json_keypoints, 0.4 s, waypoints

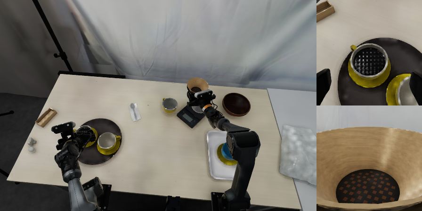R 542 -153 170, 88 41 -21, 42 -91 -1, 72. L 218 406 189, 67 31 -68, 42 -91 0, 99. Camera -137 15 1023, 56 3 -83, 8 -100 2
{"right": {"points": [435.9, -202.5, 195.7, 522.6, -110.8, 170.9, 561.5, -194.6, 169.5]}, "left": {"points": [138.1, 369.3, 270.4, 242.9, 352.2, 188.9, 192.9, 460.1, 188.5]}}

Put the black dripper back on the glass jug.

{"right": {"points": [439.5, -243.0, 187.3, 536.9, -163.5, 165.2, 565.1, -246.0, 164.5]}, "left": {"points": [138.2, 369.4, 270.5, 243.2, 351.8, 189.0, 192.8, 460.5, 188.7]}}
